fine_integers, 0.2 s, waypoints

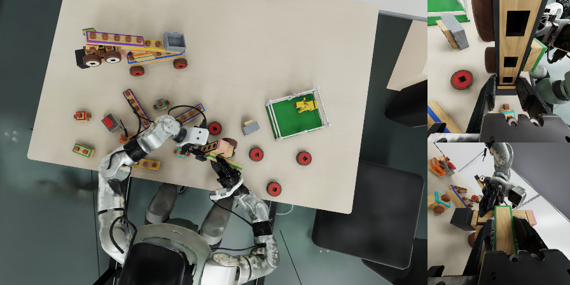R 274 -58 127, 59 77 24, 24 -45 86, 31. L 297 -18 99, -18 -75 -64, -96 1 27, 31. Camera 268 -50 935, 7 1 -100, 25 -97 0
27417,-5778,12700,9987,15684,23602,3128,29655,-1778,9888,17265,-15430,5104,3121

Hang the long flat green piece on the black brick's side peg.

27171,-5656,12758,9770,15819,23614,0,29695,-1853,9840,17275,-15416,5125,5106
